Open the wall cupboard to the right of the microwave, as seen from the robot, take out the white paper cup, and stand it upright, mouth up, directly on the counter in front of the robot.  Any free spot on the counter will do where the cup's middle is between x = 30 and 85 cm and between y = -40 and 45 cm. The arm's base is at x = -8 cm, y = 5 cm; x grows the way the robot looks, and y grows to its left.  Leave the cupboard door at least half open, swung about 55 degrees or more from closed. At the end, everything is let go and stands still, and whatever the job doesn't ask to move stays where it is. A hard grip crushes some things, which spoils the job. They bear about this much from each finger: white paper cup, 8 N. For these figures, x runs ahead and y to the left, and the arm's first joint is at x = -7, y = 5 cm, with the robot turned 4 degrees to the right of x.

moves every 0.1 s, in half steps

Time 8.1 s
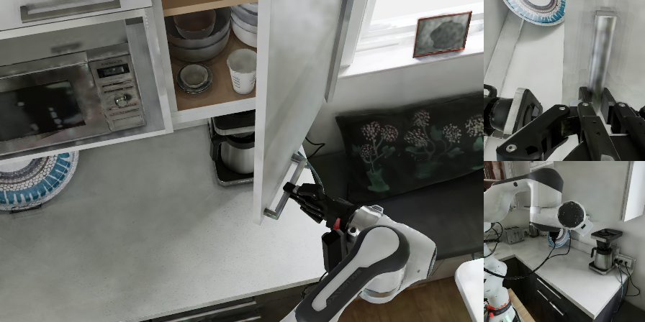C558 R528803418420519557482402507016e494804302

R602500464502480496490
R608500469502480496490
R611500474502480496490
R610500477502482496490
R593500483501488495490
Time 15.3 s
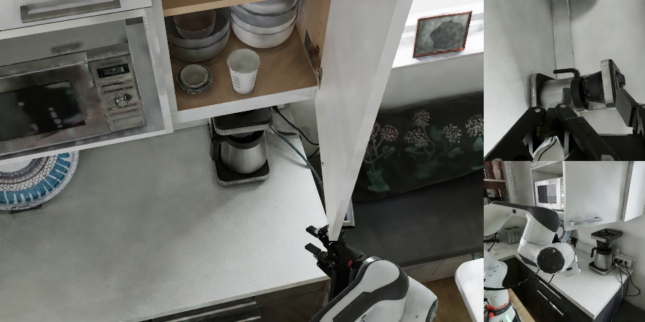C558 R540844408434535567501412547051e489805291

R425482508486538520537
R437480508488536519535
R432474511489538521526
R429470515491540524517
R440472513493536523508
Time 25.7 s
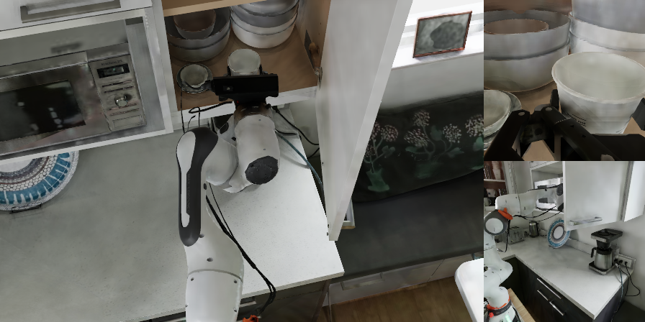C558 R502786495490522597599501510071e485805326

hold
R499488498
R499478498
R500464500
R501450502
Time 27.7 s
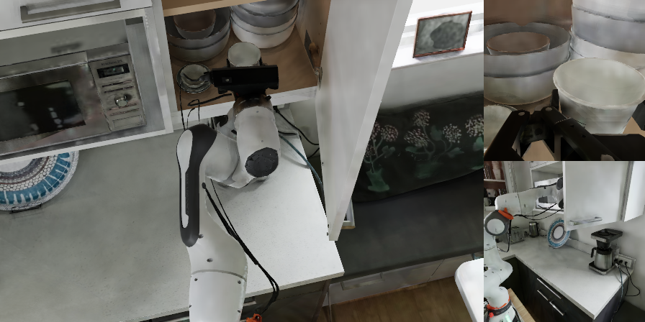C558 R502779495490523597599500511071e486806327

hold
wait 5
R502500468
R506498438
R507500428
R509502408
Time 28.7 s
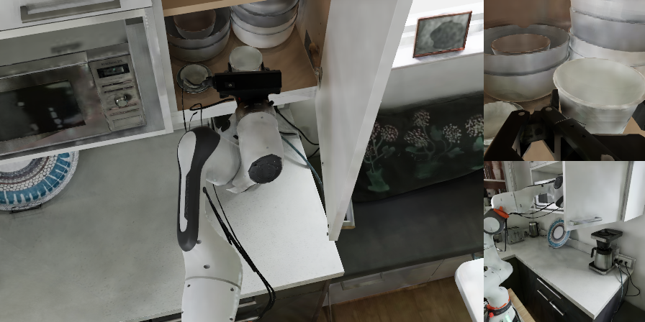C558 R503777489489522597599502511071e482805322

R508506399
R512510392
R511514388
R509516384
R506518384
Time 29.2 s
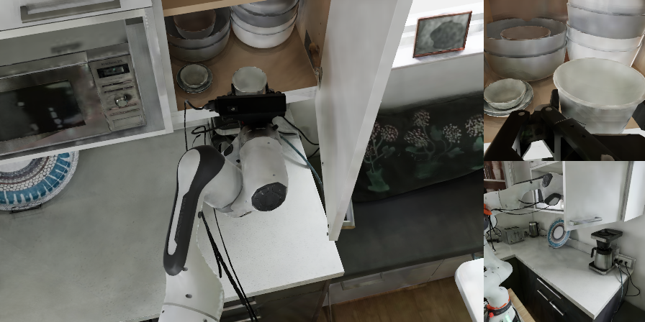C558 R505777472490523597599501510071e471804309

R502518412
R496538420
R491558428
R490574426
R487586440
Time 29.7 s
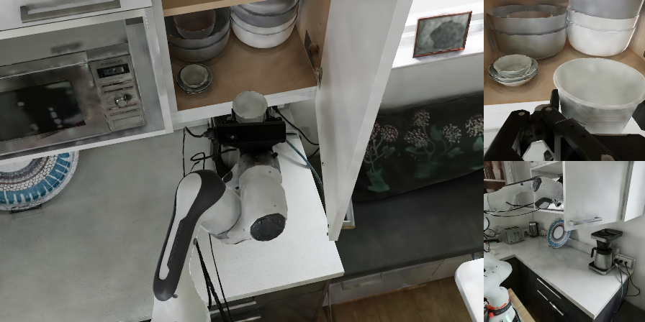C558 R505784459491524597600501509071e462807298

R482594455
R478600469
R487576480
R488576484
R489576486
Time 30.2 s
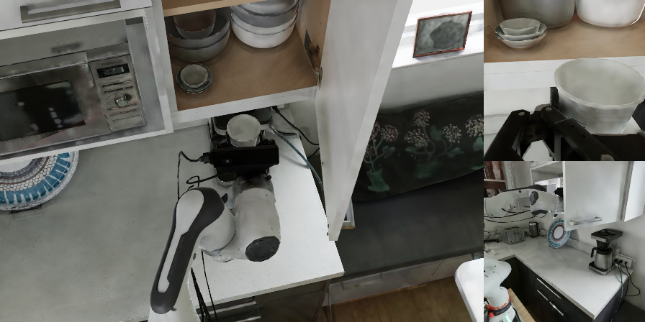C558 R502800455489525596599501511071e459809292

R485586488505500497500
R489568490
R487572489
R485576491
R480586491
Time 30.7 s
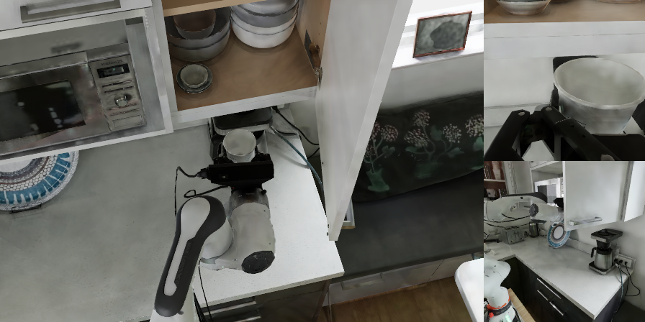C558 R499814455489524596599502511071e460809289

R485570491
R483572492
R481576493502498496500
R477588493
R481570493
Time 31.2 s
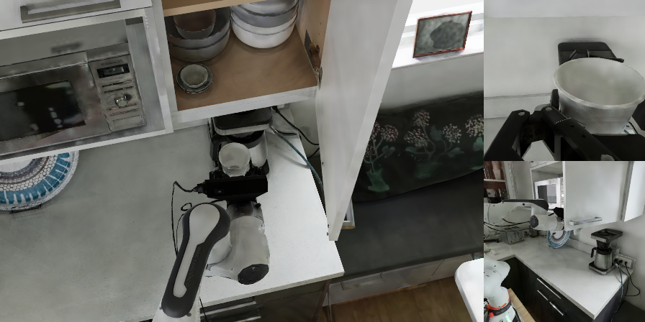C558 R496828454487523596599502513071e460809288

R481574495502498496500
R477578497502496496500
R471590499502494496500
R477574500500494496500
R473576502501490497500
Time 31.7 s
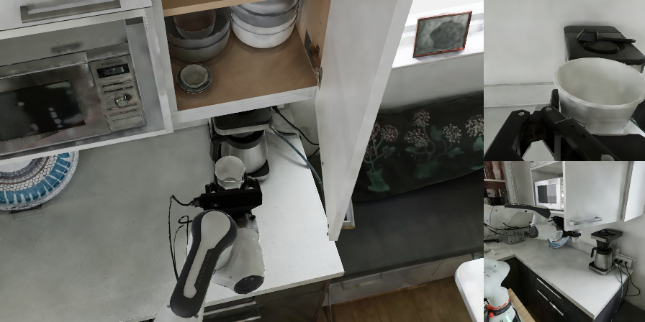C558 R493842453486524596599501514071e460809289

R469578503501488497500
R464590503502488496500
R472572503501490497500
R470574504501490497500
R471576506502488496500
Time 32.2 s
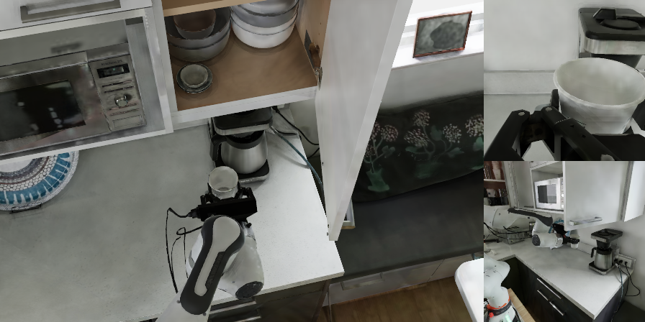C558 R487855453479524595598501521071e461808291

R466588506502486496500
R475572506502490496500
R475576506501490497500
R474578507503490498500
R469588507503488498500
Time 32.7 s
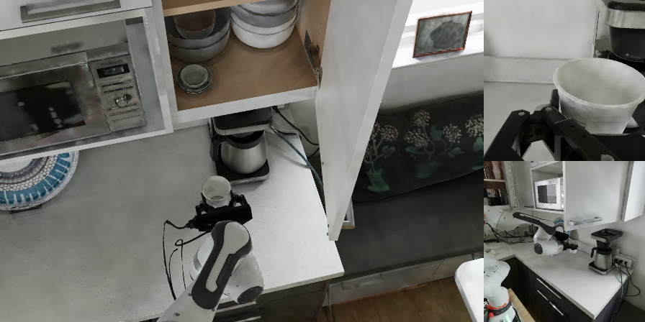C558 R482869454473524593596501528071e463807296

R475572506503490498500
R476576507501490497500
R474580507501490497500
R467590508502488496500
R474574507502492496500
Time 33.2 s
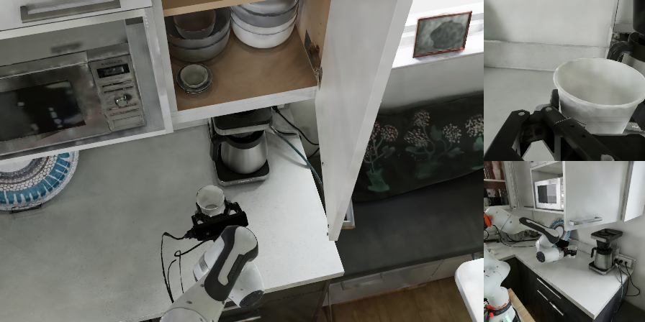C558 R477883454466524591594501535071e468805303

R474578507503490498500
R472582508502490499500
R469592507502488499500
R475576506501492497500
R479582508502494496500
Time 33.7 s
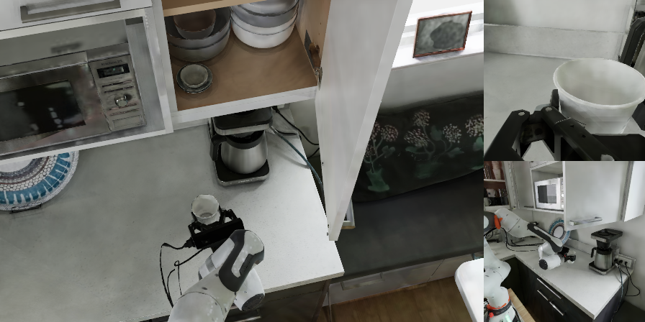C558 R473897454460525588591502541071e474804313

R479586508502494496500
R479592508503494498500
R484580508
R488576507
R494566509
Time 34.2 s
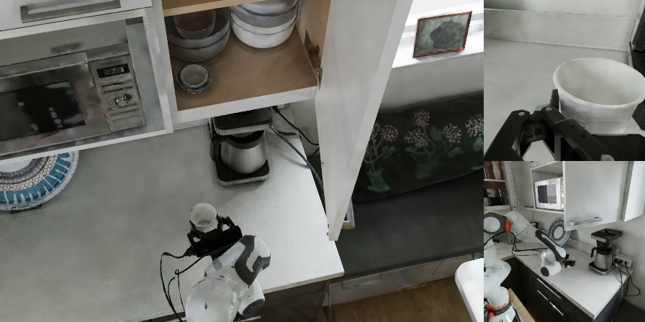C558 R471910454457524587590502544071e482805323

R494558509
R495550510
R495544510
R496538509
R496534509
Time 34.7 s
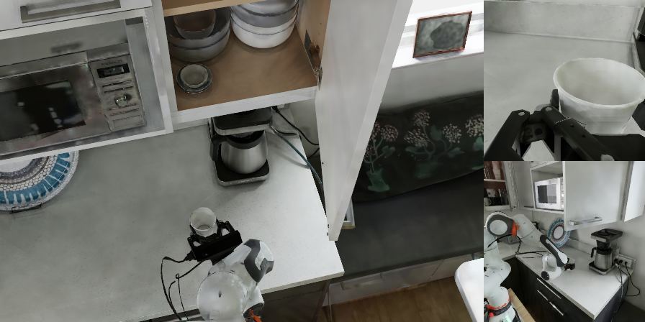C558 R470917454457524587590502544071e487806329

R498532508
R498532508
R497532507
R499526505
R499522505
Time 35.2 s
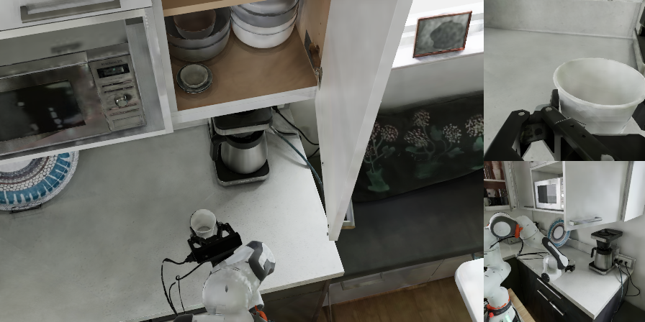C558 R470920455457524587590502544071e490807332

R499516505
R499514505
R499512505
R498512504
R498512504
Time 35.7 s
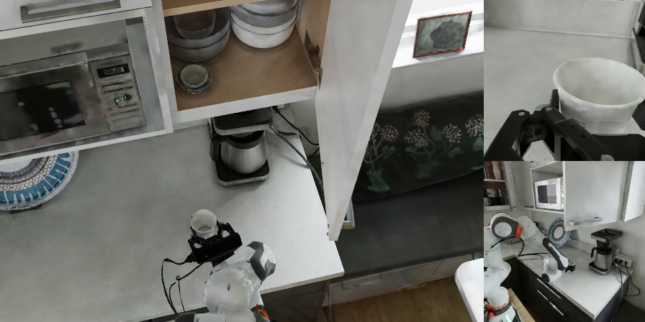C558 R471921455458523587590501543071e491808333

R495510503
R494506501
R494502501
hold
hold
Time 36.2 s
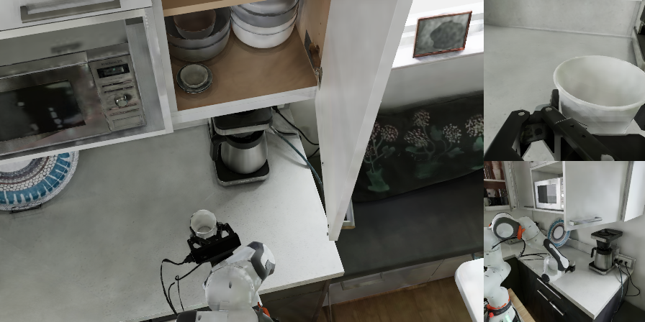C558 R470922456458523588590500544071e492808335

hold
hold
hold
R501500497499500498516
R501500497499500498516
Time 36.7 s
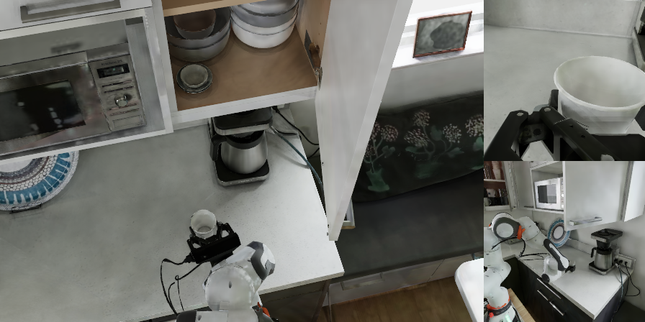C558 R470922456458523588590500544077e492808335

R501500497497500499515
R501500497499500498505
hold
hold
hold
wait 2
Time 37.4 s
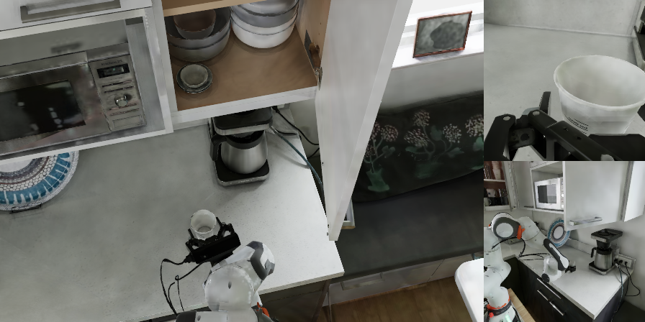C558 R470922455458524587590500544087e492808334

hold
hold
R514492473
R526484447
R525484445
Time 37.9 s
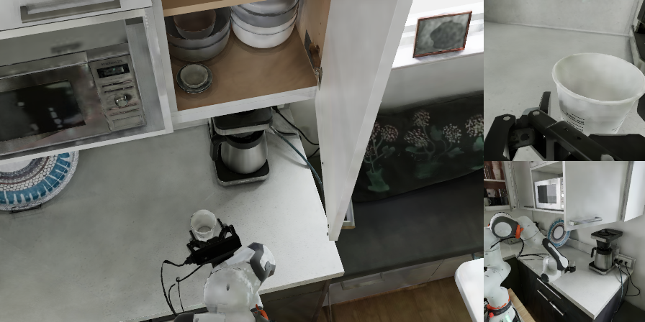C558 R472922453459525588590498543087e490807332

R529474428
R530466418500496504500
R524470432501496506500
R523450430501496506500
R520432429501496506500
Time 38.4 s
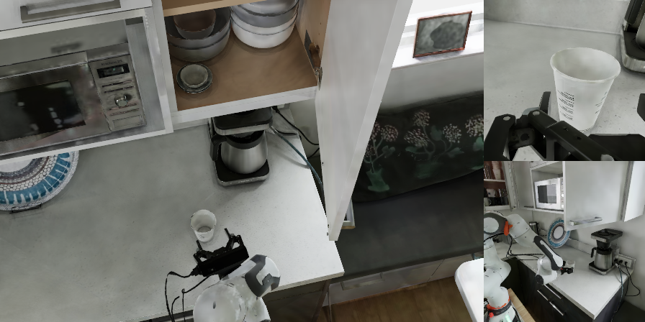C558 R477919444460526588591498542087e484805323

R514402438501496506500
R509378445501496506500
R498402459501494506500
R491436466500494504500
R491476473498496504500
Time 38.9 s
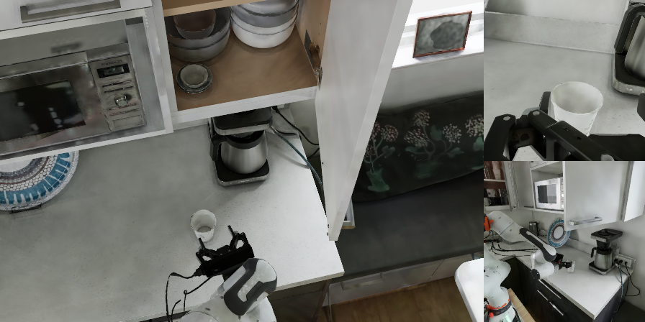C558 R480901438460523589591497542087e469805304

R492502479495496503500
R495510484493496504500
R495512489493496504500
R496508493496496505500
R498502497
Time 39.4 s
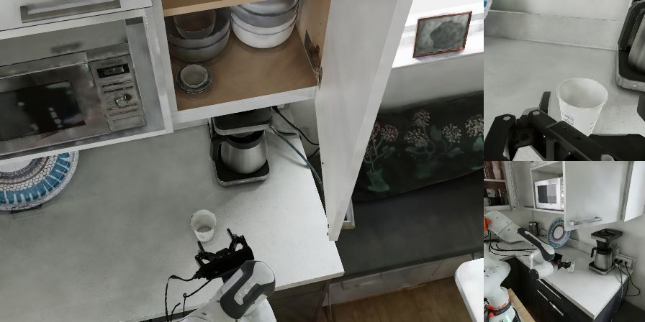C558 R479902436458525588590499543087e467805301

hold
hold
hold
hold
hold
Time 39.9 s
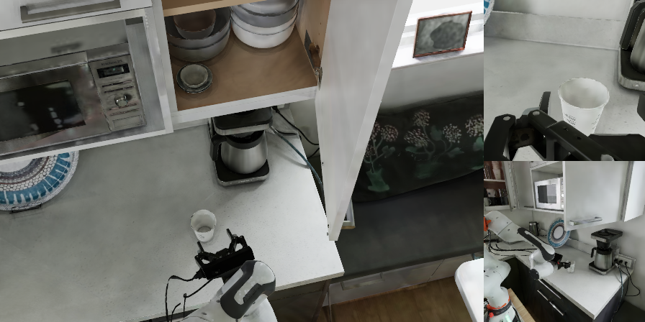C558 R479901436457524587590500544087e467805301

hold
hold
hold
hold
hold
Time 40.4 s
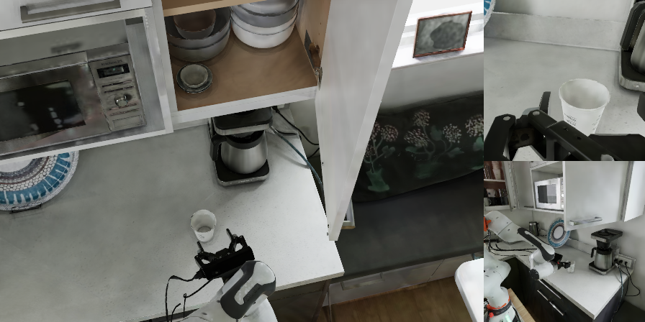C558 R479901436457524587590500544087e467805301

hold
hold
hold
hold
hold
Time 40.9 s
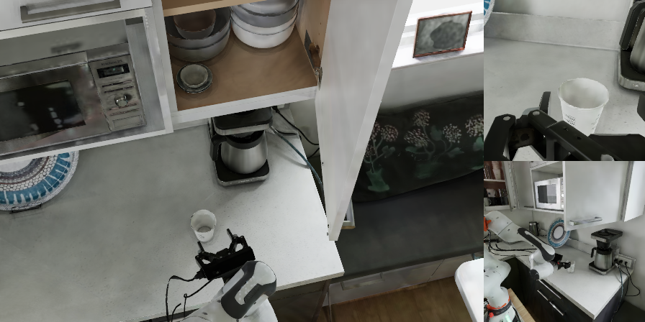C558 R479901436457524587590501544087e468805302

hold
hold
hold
hold
hold
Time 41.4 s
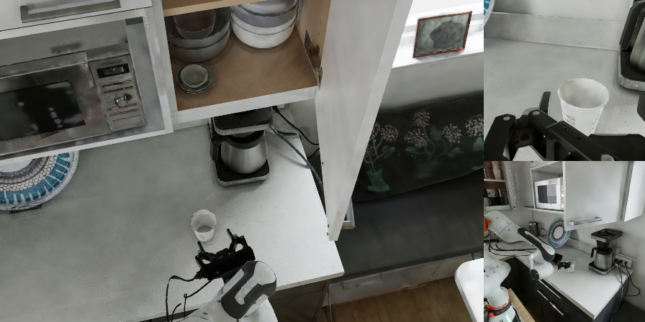C558 R479901436457524587590501544087e468805302

done
